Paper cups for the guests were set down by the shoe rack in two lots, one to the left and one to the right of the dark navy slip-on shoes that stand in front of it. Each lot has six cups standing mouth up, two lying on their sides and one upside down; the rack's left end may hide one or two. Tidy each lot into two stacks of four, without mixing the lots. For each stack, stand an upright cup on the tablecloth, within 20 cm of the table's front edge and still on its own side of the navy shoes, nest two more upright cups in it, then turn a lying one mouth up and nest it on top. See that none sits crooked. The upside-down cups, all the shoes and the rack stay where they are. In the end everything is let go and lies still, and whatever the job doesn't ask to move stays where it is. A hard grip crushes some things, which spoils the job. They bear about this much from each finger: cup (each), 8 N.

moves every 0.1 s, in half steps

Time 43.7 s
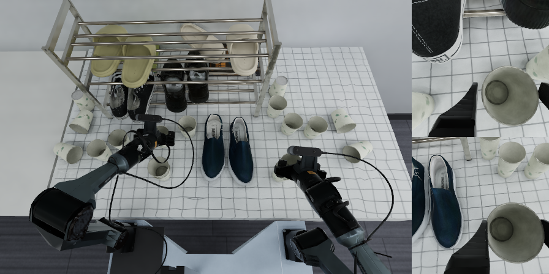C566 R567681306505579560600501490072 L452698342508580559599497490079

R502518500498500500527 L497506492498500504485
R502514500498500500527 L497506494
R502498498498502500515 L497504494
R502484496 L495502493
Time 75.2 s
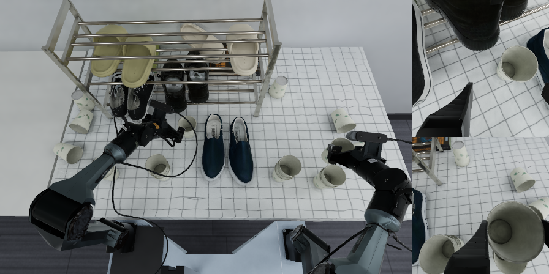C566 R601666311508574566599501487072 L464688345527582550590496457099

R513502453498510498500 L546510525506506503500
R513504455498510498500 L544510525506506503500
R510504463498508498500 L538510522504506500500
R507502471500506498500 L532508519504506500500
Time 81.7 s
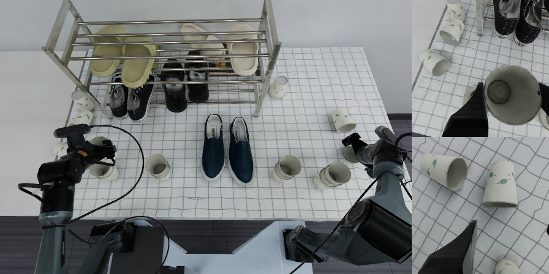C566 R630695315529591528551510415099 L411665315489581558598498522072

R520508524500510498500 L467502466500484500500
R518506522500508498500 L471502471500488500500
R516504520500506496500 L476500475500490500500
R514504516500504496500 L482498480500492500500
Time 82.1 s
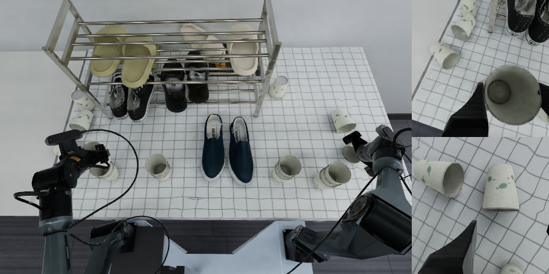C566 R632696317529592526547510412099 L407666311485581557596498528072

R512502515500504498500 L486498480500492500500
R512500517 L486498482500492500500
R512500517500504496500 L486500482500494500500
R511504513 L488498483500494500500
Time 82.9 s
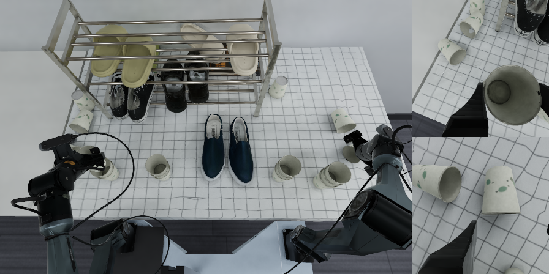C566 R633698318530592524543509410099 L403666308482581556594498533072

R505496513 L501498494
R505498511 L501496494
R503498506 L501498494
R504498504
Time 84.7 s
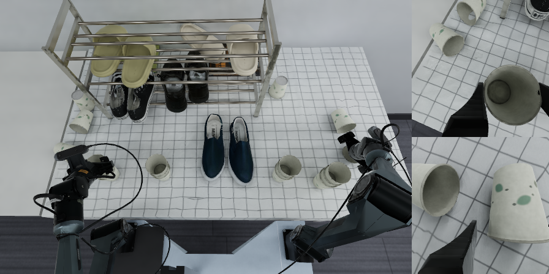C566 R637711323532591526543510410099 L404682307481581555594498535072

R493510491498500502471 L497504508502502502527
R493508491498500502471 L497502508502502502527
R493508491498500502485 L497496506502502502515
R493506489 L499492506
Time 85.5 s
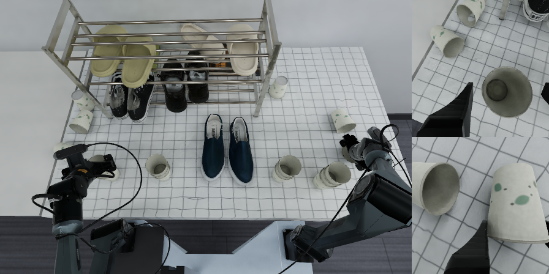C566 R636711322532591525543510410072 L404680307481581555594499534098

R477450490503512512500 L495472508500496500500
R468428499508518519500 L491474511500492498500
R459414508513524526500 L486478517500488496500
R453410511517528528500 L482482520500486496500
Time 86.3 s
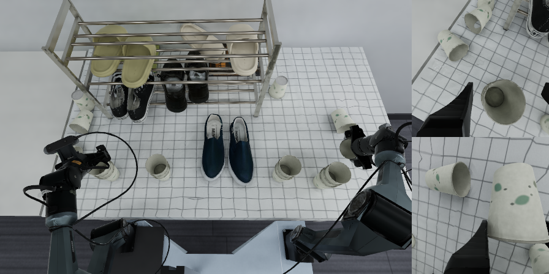C566 R624693321515595528517525405072 L400674311479581554590494544098

R445422508521532534500 L469504523497482494500
R441426506521530534500 L468508521496480496500
R439430504519530534500 L466510521496480496500
R438434501519530534500 L463510522498480496500
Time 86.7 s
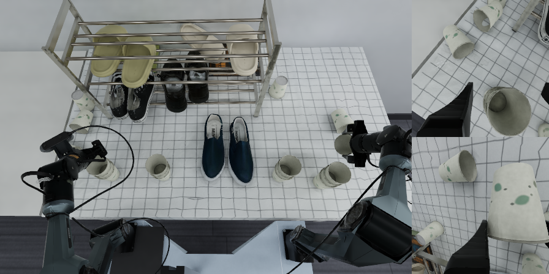C566 R614684322503594534494534406072 L396676313477584549584492553098

R436434501518530536500 L461512522500480496500
R434436499520530536500 L461514522500480498500
R432440497520530536500 L459514522500480498500
R432446493518530538500 L459514522500480498500
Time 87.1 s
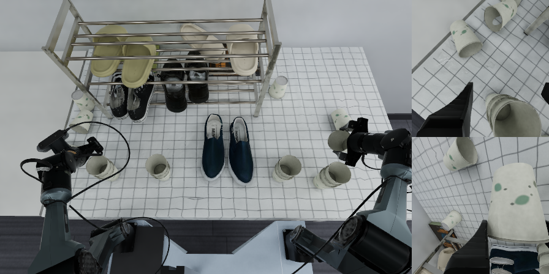C566 R603675322492589544470540413072 L391680315475586544577490563098

R431450491516530540500 L459514522500480498500
R431450489516528540500 L460516520500480498500
R431450489516528538500 L460518520500480498500
R431454485516528538500 L460518520498480498500
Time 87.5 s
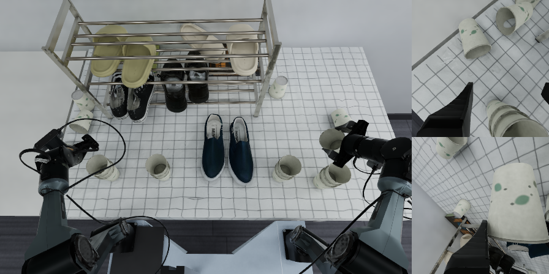C566 R593668320484583554448539424072 L386684317473588539569489571098

R433456483516528540500 L460520520498480498500
R434460481516528540500 L458520520500480498500
R434460479516528540500 L458520518500480498500
R436464477516528540500 L458520518500482498500
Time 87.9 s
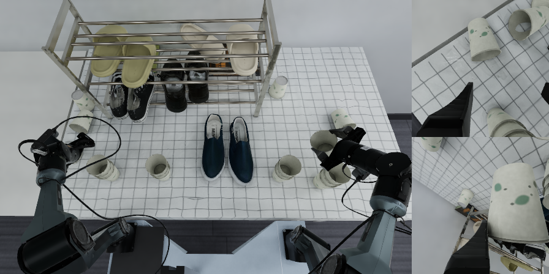C566 R583662316477574563429532437072 L381687318471589534560489579098

R438466477516526540500 L460520518500482498500
R442470478516528540500 L460522518500482498500
R446472478516528538500 L460522518500480498500
R463478486513520528500 L470514515500486500500
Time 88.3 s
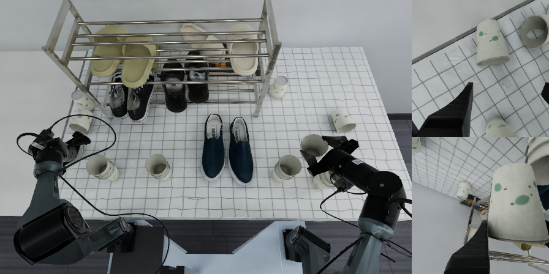C566 R573659312473565571415519451072 L376691320471591530551489585098

R469484487511518525500 L472512515500488500500
R469488487512516523500 L472512515500490500500
R469488487512516523500 L470514513500490500500
R479488492510512517500 L477510512502492500500
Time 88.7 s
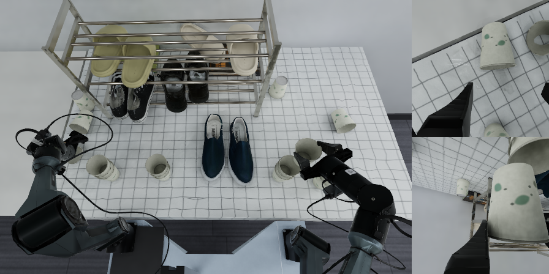C566 R569659310472559575410511458072 L373693320470592527546489588098

R483490494508510515500 L481508512502494500500
R485492494508510515500 L481506512502494502500
R485492494508510515500 L481508512502494502500
R485492494508510515500 L481508512502494500500
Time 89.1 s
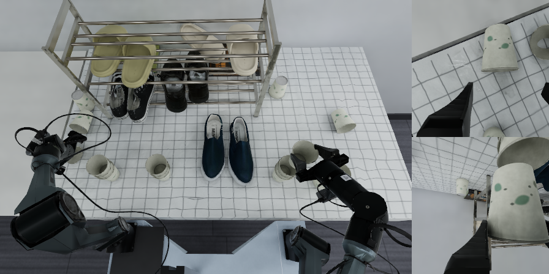C566 R566660308473555579407505464072 L371695321470592526542488590098

R485492494506510515500 L481508512500494500500
R485494494506508515500 L481508512500494502500
R488490497507506511500 L485506510
R494490501505504509500 L489504509
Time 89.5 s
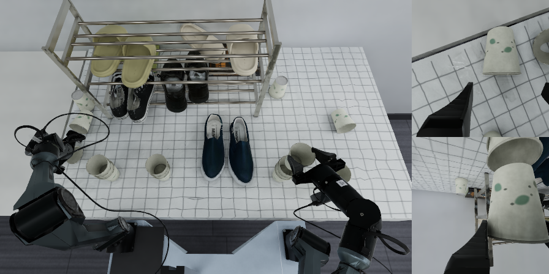C566 R564660306473552581405500468072 L370696321470592525539488591098

R498488502506502505500 L491502507
R498486502 L491500507
R498488502 L493500507
R498488502 L493502507
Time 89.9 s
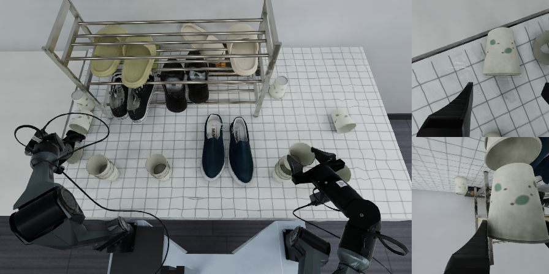C566 R564659307472551582405499468072 L369696321470592524539489591098

R498490502 L493502507
R500492502 L495500506
R500494500 L498498504
R500496500
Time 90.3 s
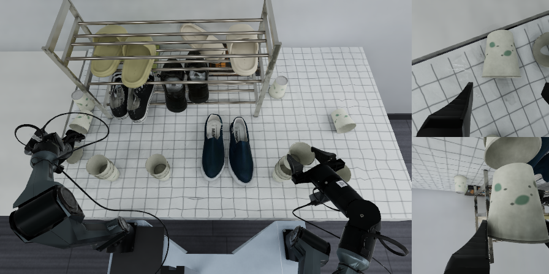C566 R564659307472550582405499468072 L369696322469592525539489591098

hold
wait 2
R500502496500500496500 L493518505
R501506492499500492500 L485538508
R501520494499500492500 L485554510
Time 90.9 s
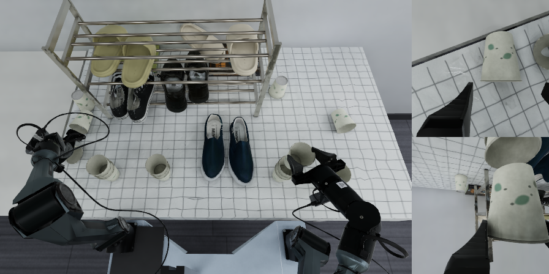C566 R564658306473550583405501468072 L367699324469591526540488591098

R502536496499500494500 L487564509
R504562498 L492562503
R502580500 L494554501
R500578500 L496536498
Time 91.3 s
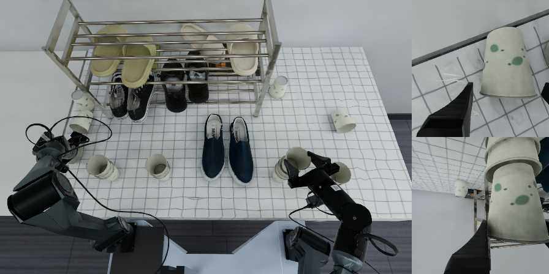C566 R564667306473550582405503468072 L365708326468591526540488591098

R502572500 L498524496
R502558500 L501514492
R502548500 L503510492
R502536500 L503508490498498496472
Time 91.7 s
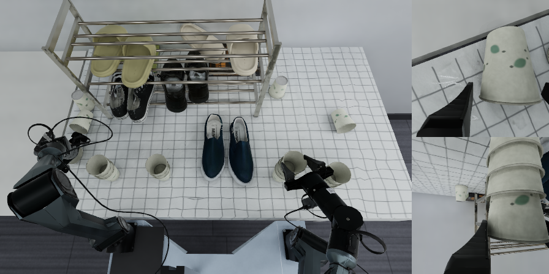C566 R564675306474549583405504468072 L365709326468591526540488591092

R500528500 L503508490498498496472
R500520500496500502527 L503506490498498498485
R500516498494500501527 L505506490
R500508498494500501515 L505504492
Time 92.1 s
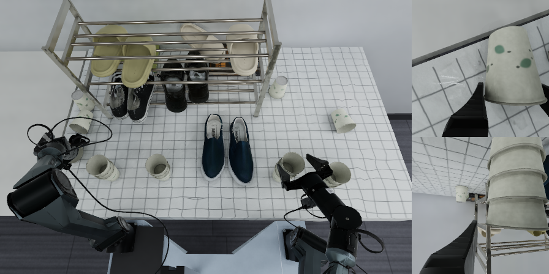C566 R564676306474549583405504468097 L365709326468591526540488591072

R498498496 L505504492
R500482498 L507488491
R502468498 L509474491500498496500
R506464503 L528454497501492488500
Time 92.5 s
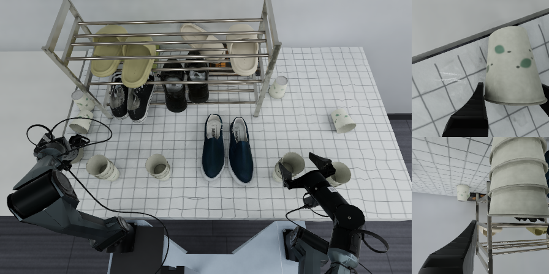C566 R565672306475550583405504469098 L366709325470592525538488592072

R507466509496500502500 L541434508506486483500
R509478509 L539436514507488487500
R519488514492502501500 L546434521510488483500
R526492519488500499500 L556432524510484477500
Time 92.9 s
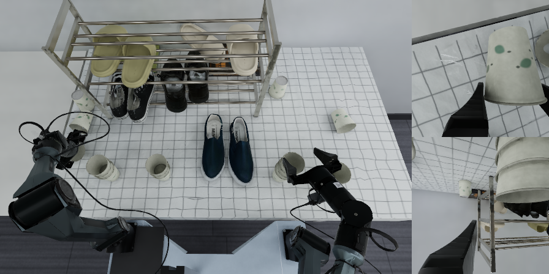C566 R567667308476550583405504470098 L372700326477594525529483594072

R528494521488502499500 L556436524510484477500
R537500526488502499500 L560434524513482475500
R549506531486504499500 L564432525513482471500
R545508529486504497500 L556440522511484475500
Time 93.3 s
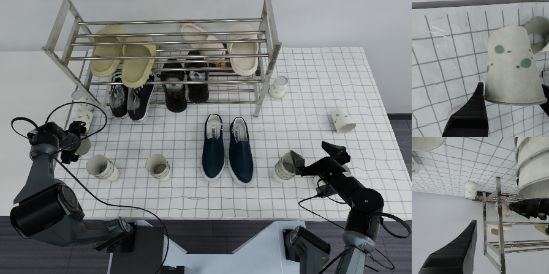C566 R573665313478555581404503472098 L381692329488595527516475595072

R549512531486502495500 L562438519513484473500
R555516534485504494500 L569436517513484471500
R547516529486502497500 L561444514511486475500
R551518530486504497500 L565444511511486473500
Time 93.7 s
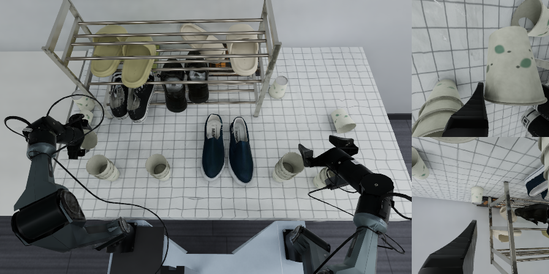C566 R581667319479561577404502472098 L390685331499595531502469595072

R559522532486504495500 L574444506511484471500
R551520528488504495500 L564450505511488475500
R553522528489504493500 L568450501511486473500
R559524532487504493500 L575448496511484471500
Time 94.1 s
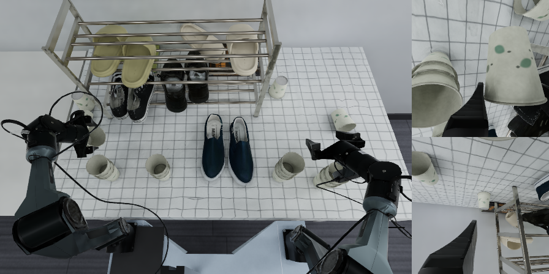C566 R589669324482565573404502474098 L400679331509593536488465593072

R553524528488504495500 L567454495511486475500
R557526528488506495500 L573458490509488471500
R559528528488506495500 L580460484509486469500
R554524526488504495500 L572464483507488473500
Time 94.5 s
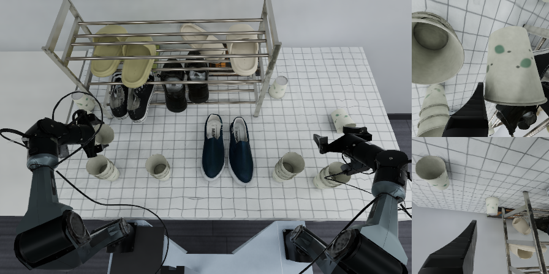C566 R597672329484570570403503475098 L410673330519588543473463589072

R556528526488504495500 L574462482507488471500
R559530528488506495500 L581458478508488467500
R552528524490506495500 L570464481507490471500
R556530526490506495500 L573462478507490469500
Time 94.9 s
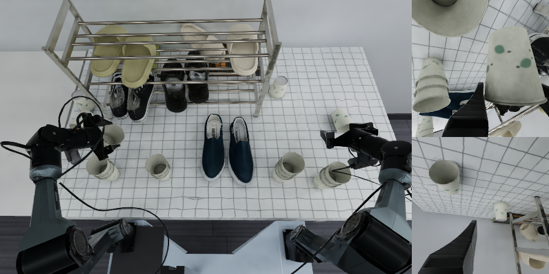C566 R605676334487573567403504477098 L420669327529583548460465585072

R559534528488506495500 L577458476508488467500
R552530524490504495500 L567464477505490472500
R554534524488506495500 L569460475505490468500
R558538526489506493500 L574458468506488464500
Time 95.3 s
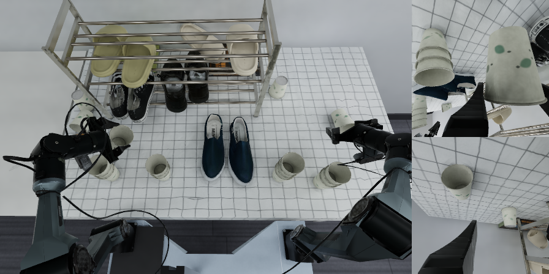C566 R613680338490577564403505478098 L430664324537576553448470580072

R550532521490506495500 L561464472505492470500
R554538522490506495500 L566464467505492468500
R560542526490506495500 L570462461504492462500
R546536521492504495500 L558468468503494470500
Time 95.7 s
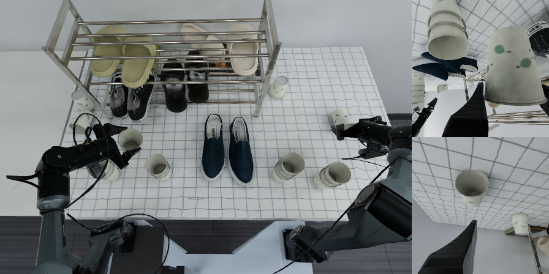C566 R621685343493579560402506480098 L439660319546567558438479575072

R546538519493504493500 L556474468503494470500
R544536519493504493500 L554482465503494470500
R546536519493506493500 L554484463503496470500
R533528512494504495500 L537484478504496480500
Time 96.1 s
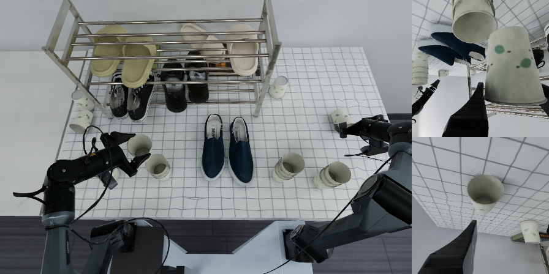C566 R627690346495581558402508481098 L447659313554560559432489573072

R529524509494504497500 L528486483504496482500
R527522507494504497500 L526490485504496484500
R527522507494504497500 L526494485504498484500
R524522505494502497500 L524492486503498486500
